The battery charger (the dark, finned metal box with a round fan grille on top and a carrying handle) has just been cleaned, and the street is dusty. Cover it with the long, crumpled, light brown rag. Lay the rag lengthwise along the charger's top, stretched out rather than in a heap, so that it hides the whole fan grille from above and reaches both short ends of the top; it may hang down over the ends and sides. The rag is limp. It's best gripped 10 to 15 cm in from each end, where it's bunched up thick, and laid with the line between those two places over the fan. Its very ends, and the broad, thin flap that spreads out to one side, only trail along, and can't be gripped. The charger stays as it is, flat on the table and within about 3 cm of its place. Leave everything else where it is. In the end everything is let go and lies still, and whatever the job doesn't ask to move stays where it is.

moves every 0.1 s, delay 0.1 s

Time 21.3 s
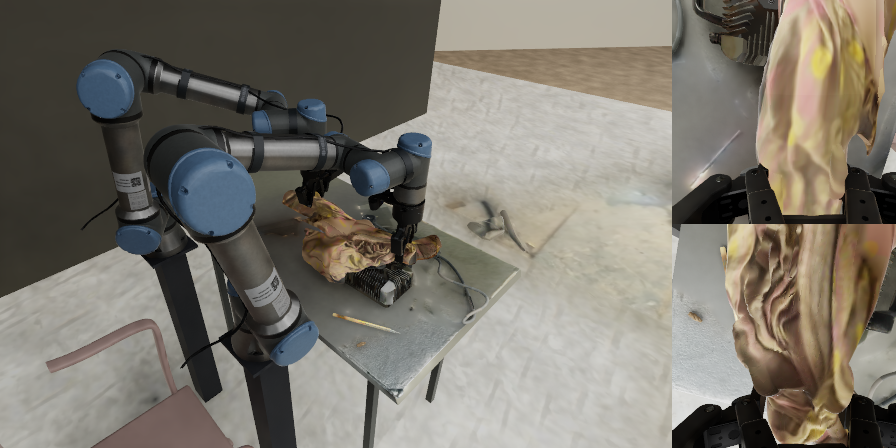C536 R541677459500600500548500588053 L481676514500600500442500419044

R504517505 L504516505
R503515504 L504514504
R504514505 L504514505
R505514505 L505514506
R505515506 L505515507
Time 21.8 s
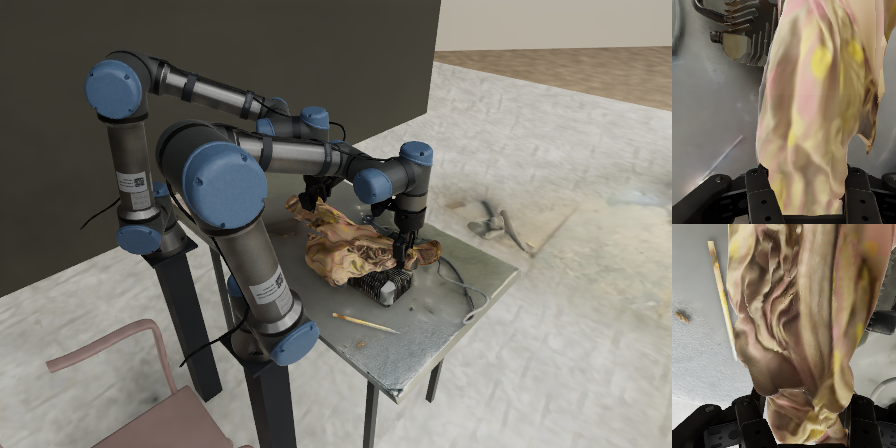C536 R543683461500600500548500588053 L483682516500600500442500419044

R504514505 L505513506
R505513506 L505513506
R506514506 L506513507
R506515507 L506514508
R505513506 L505512507
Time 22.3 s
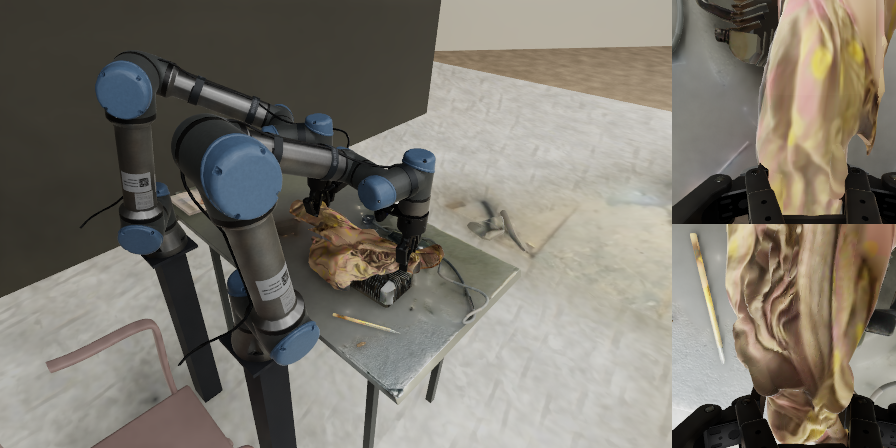C536 R546689465500600500548500588053 L486689519500600500442500419044

R505513506 L505513506
R505513506 L505513506
R505514506 L505514507
R505513506 L505512507
R503509503 L503508504
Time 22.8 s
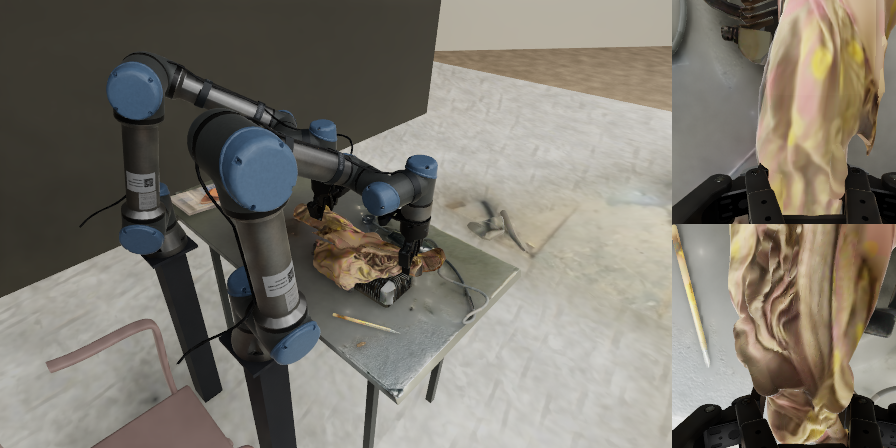C536 R549694467500600500548500588053 L489694522500600500442500419044

R503508503 L503507503
R502508503 L503507503
R503510504 L504509505
R503509504 L503509504
R503509503 L502508504
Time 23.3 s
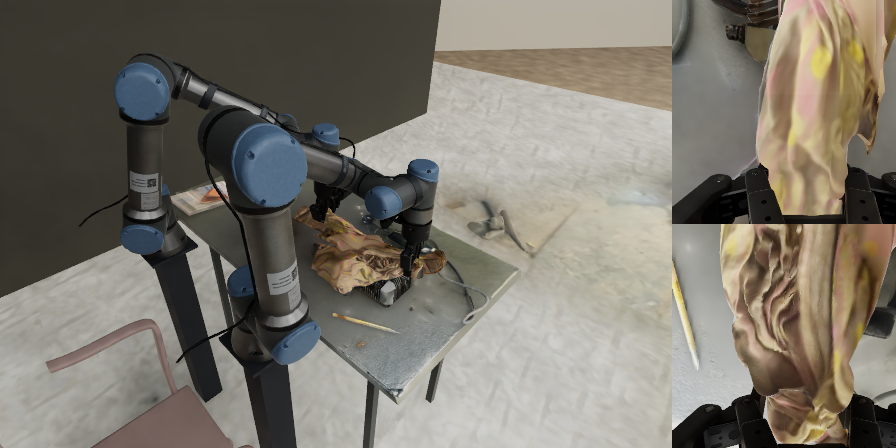C536 R550698469500600500548500588053 L490697523500600500442500419044

R502508503 L502507503
R502507503 L502506504
R502506502 L502506503
R502506501 L502506503
R502505501 L501505502
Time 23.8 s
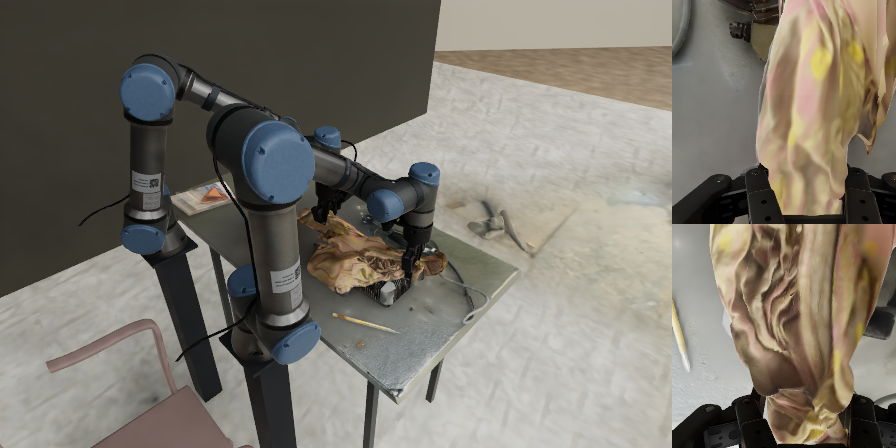C536 R551700470500600500548500588053 L491699525499600500442500419044

R501505502 L501505502
R501505501 L501504502
R501505501 L501504502
R500504501 L501503501
R500504501 L501503501
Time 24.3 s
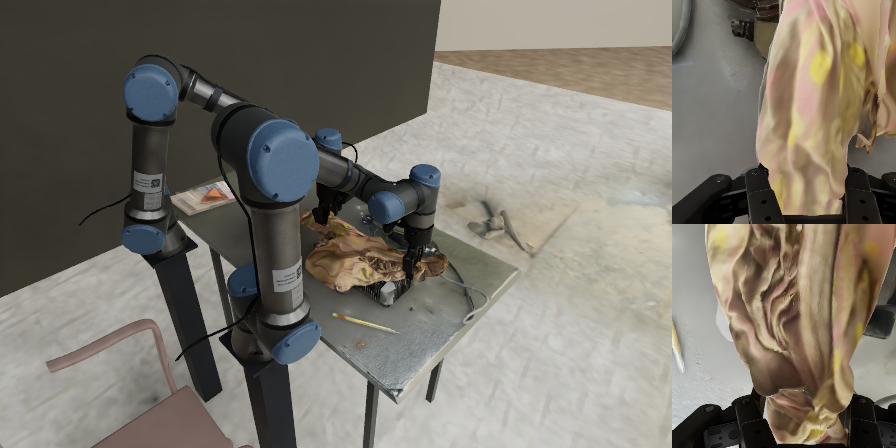C536 R552701470500600500548500588053 L492701525499600500442500419044

R500504501 L501503501
R500504501 L501503501
R499504501 L500503500
R499504501 L500503500
R499504501 L501503500
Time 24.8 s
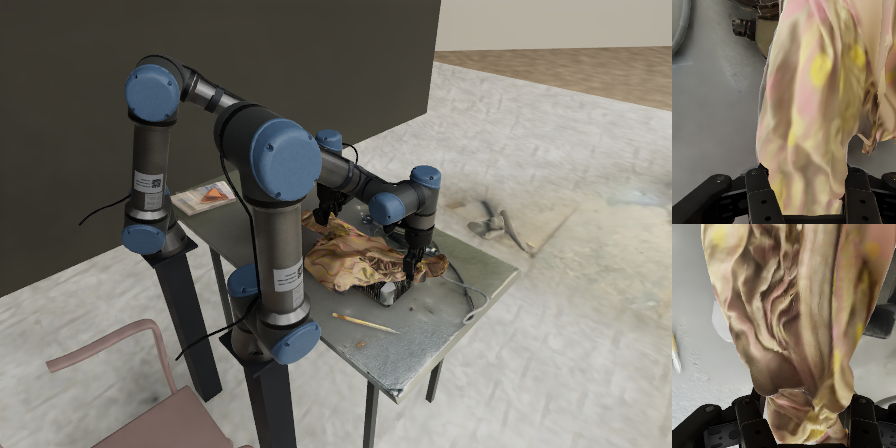C536 R552702471500600500548500588053 L492702526499600500442500419044

R500504501 L501503501
R500504501 L501503501
R500505501 L501503501
R499504501 L501504500
R499503500 L501503500
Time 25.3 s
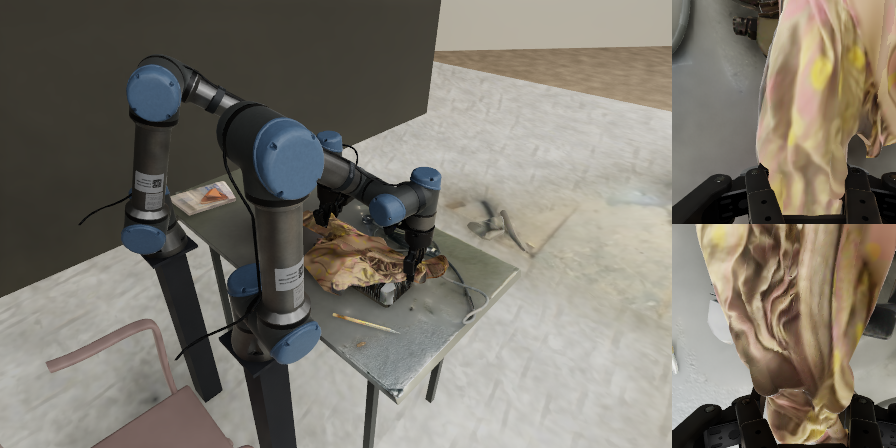C536 R553704471500600500548500588053 L492703526499600500442500419044

R499502500
R499502500
R499502500
hold
R499501500
R499501500
R499501500
R499501500500500500535 L500499500500500499540
R499500500500500500535 L500499500500500499540
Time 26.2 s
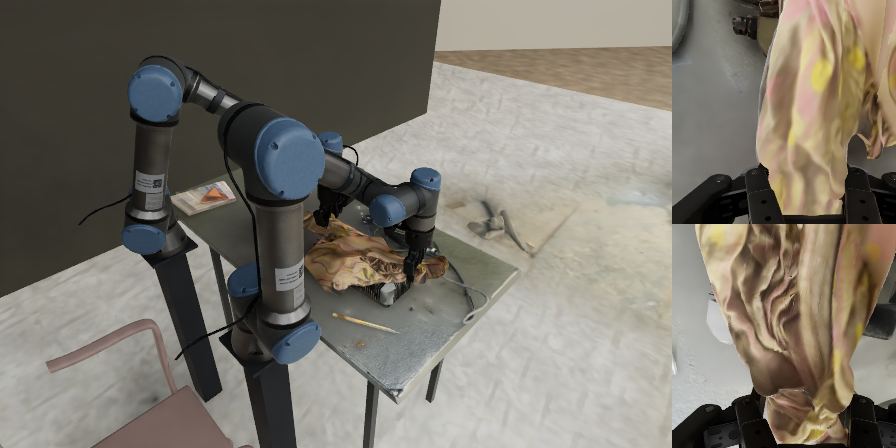C536 R553704471500600500548500588053 L492704526499600500442500419044

R499499500500500500535 L500498500500500499540
R499498500500500500529 L500497500500500500534
R499495500500500500517 L500493500500500500522
R500491501500500500505 L500490500500500500509
R500480501 L500479500
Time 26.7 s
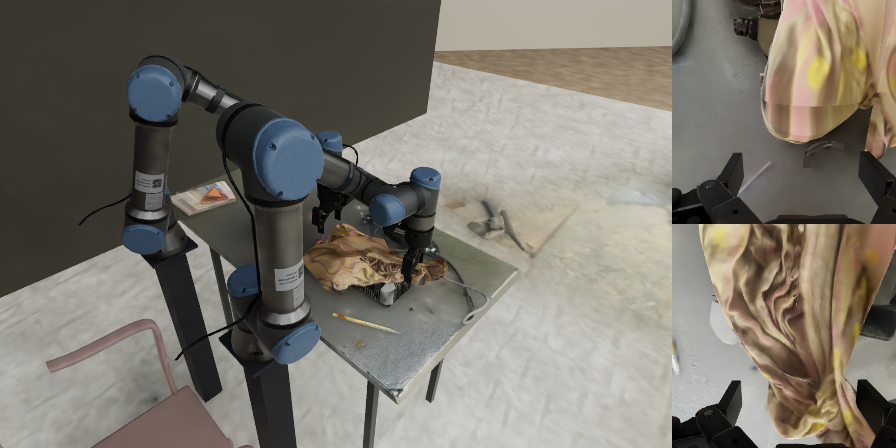C536 R552702471500600500548500588087 L492701526500600500442500419087

R501471501 L500471500
R500457501 L500456500
R501449501 L500449500
R500443501 L500442500
R501443501 L500442500
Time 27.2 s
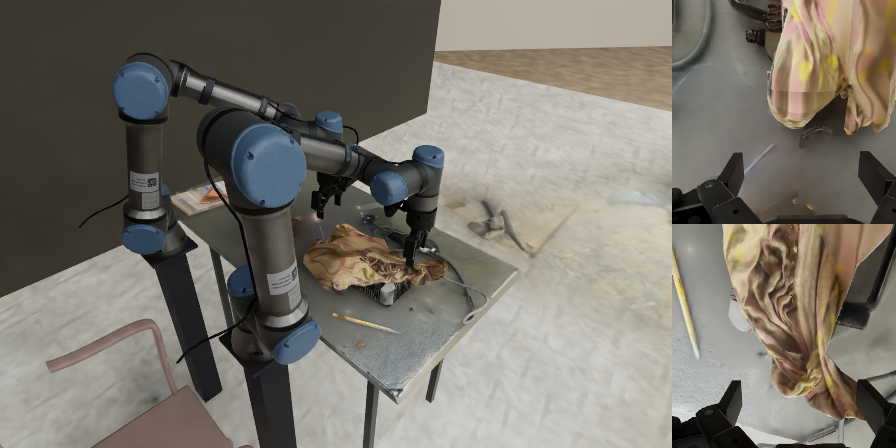C536 R552684471500600500548500588087 L492683526500600500442500419087

R500443500 L500442500
R501442501 L500442500
R500453500 L500453500
R500464501 L500463500
R500482500 L500481500
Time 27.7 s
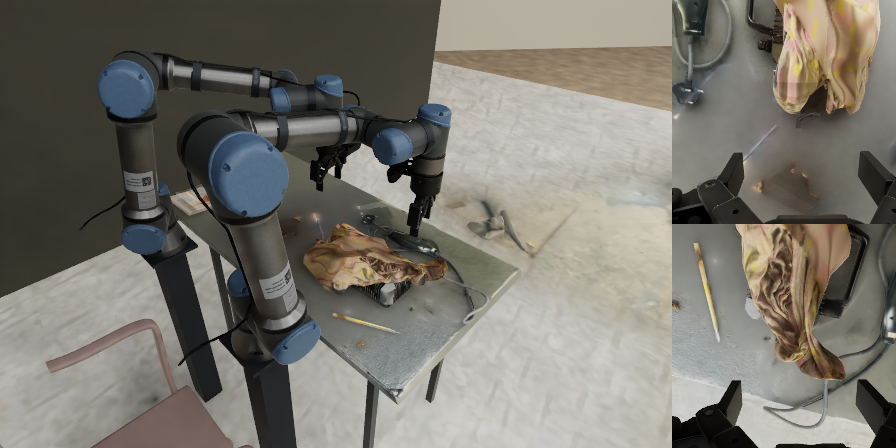C536 R552661471500600500548500588087 L492661526500600500442500419087

R501492501 L500491500
R500499500
hold
hold
hold
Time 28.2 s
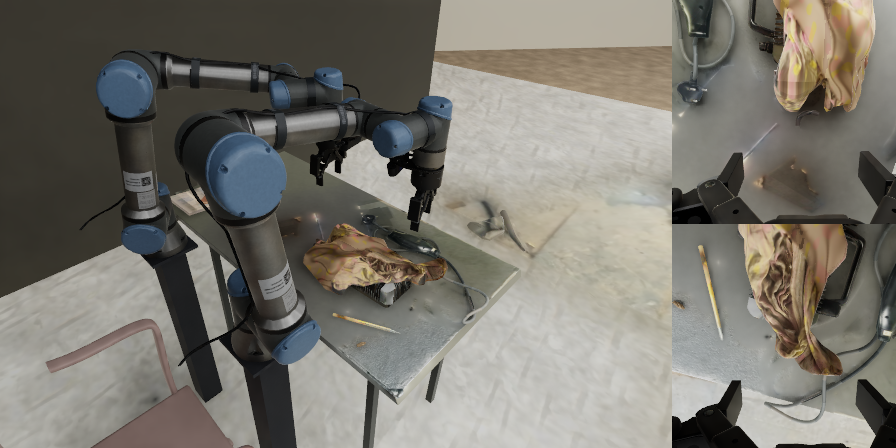C536 R552659471500600500548500588087 L492659526500600500442500419087

hold
hold
hold
hold
hold
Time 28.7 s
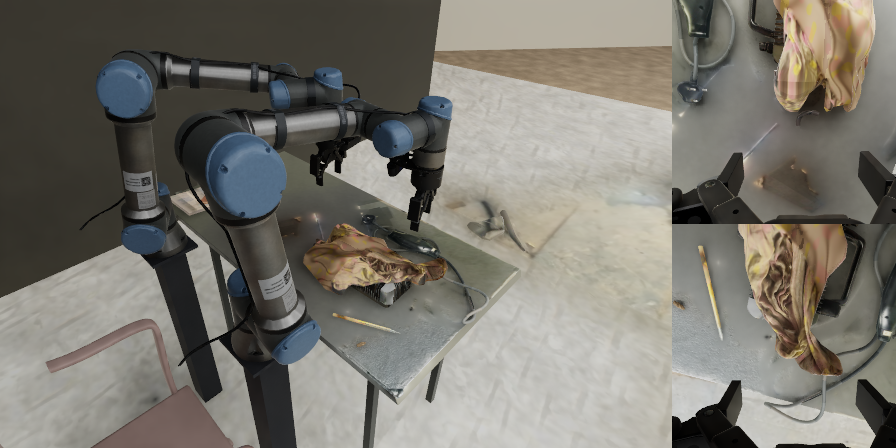C536 R552659471500600500548500588087 L492659526500600500442500419087

hold
hold
hold
hold
hold
